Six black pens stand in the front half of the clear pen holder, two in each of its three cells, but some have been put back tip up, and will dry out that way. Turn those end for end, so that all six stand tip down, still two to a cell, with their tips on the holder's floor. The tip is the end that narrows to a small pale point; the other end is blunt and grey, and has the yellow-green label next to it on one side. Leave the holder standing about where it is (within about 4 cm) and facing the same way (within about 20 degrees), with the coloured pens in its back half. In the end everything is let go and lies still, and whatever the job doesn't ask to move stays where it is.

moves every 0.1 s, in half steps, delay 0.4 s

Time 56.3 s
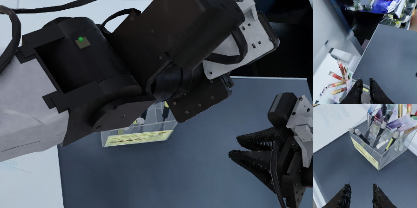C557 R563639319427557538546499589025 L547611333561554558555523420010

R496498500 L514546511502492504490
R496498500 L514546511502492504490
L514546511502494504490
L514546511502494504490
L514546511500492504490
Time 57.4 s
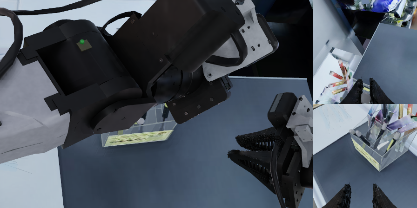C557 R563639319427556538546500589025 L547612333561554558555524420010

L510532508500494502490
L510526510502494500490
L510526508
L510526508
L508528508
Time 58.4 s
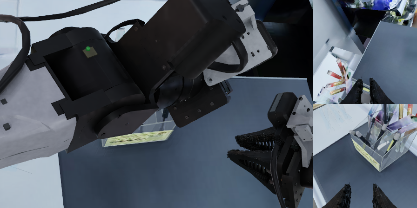C557 R562639319426556538546500589025 L547615333560554559556525421010

L508526508
L508524506
L508526506
L508526506
L508524506
L508524508
L508524506
L508524506
L508524508
L508524506
L508524506
L508524508
L508524506
L508524506
L508524506
L508524508
L508524506
L508524506
L506524506
L506522506
L506522506
L506524506
L506528508498494498490
L506534508498492496490
L506540510498490496490
L505540512498490494490
L505536512500492494490
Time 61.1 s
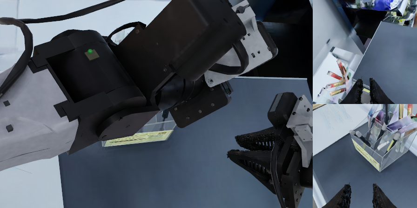C557 R562639319426556538546500589025 L548615334559554560556526421010

L505542514500492494490
L503546516500494494490
L503548520500494494490
L503552524500494494490
L503558526502494494490
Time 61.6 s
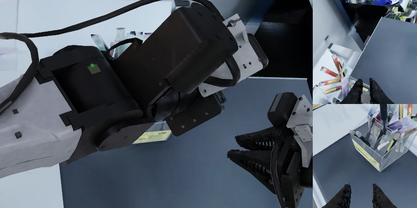C557 R562639319426556538546500589025 L548622334558555560557525422010

L501568528500494494490
L497574530500494496490
L497572532500494496490
L495566532500496496490
L497560530500496496490
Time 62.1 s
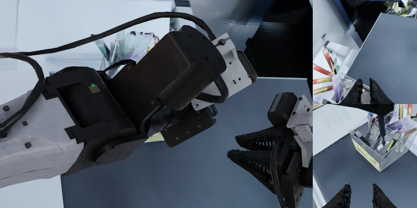C557 R562639319426556538546500589025 L549630335559554561557525422010

L495552524
L495544518498498498490
L495532512
L497522512
L497520512500498498514
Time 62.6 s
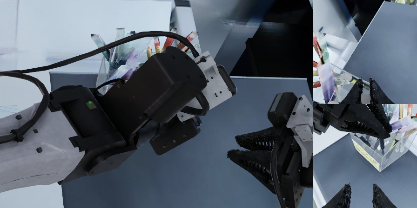C557 R562639319426556538546500589025 L548642338557554561559525423010

L496522510498498498511
L496522510498498500509
L494524510
L494524510
L496524510
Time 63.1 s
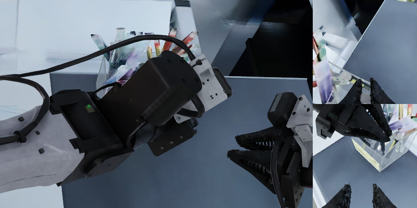C557 R562639319426556538546500589025 L548644339557554562559525423016

L488510501
L482496495
L471472483
L463440472
L465422474
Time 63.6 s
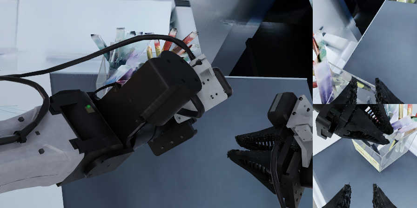C557 R562639319426556538546500589025 L548644339558553562559525423021

L457414476497498488500
L447432478491498482500
R479494511496510494500 L429454471481496477530
R459488524490518490500 L421452475475496469530
R451484532489524485500 L427440479478496463516
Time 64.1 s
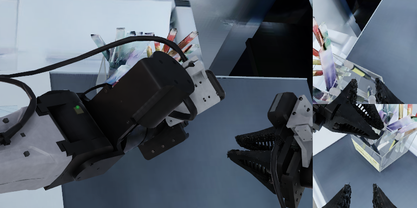C557 R562639319426556538546500589025 L544641336557555561559525423021

R458484548483538485500 L433424477478496455500
R463492560479548485500 L439416473476498451500
R477496559481548485500 L453428476480500457500
R479490567485554483500 L451430476476500453500
R475480575487558481500 L447434474472500451500
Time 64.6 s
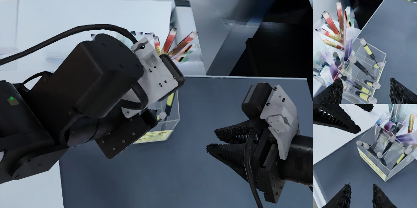C557 R554636318428559537545499590025 L530637331559557558563513423050

R464472581489558479500 L441438471468498447500
R466470589491562480500 L443430473466498444500
R476480589493566480500 L453428476468500443500
R480488583493566480500 L459432476466502442500
R486494579493564480500 L465440478466502442500
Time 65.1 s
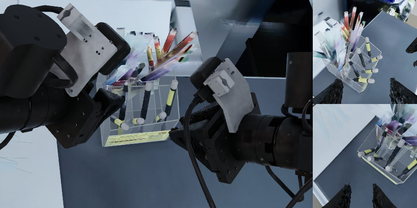C557 R541637322441572536559508580025 L516627327569550553566485427050

R489496574493562478500 L469444481466502442500
R497504566491560478500 L475444483466502442500
R502512556491556478500 L481444485468502445500
R512508545495546482500 L489448485478504455500
R516508537499538484500 L491448488480504455500
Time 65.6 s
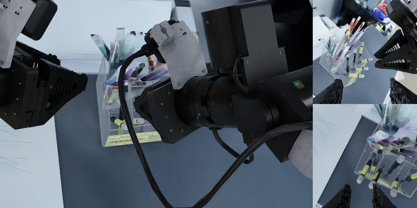C557 R530637331461584538578509562025 L505620326579538548561453437050

R517504533501534484500 L488450489478502453500
R512504535501530484500 L486450493474500449500
R510504534501526484500 L486450497472500445500
R513502533503522486500 L492450500472500443500
R513498529505520488500 L494454502472500445500
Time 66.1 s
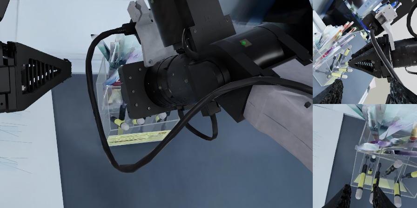C557 R528641335476590537590506543025 L502616325585527545549430449050

R511498523504516490500 L498464504470500445500
R507500518502512492500 L498476506466500446500
R507498518502510492500 L496480506470500453500
R507496520504508492500 L496480504476500461500
R507494522506508492500 L494478502487500471500
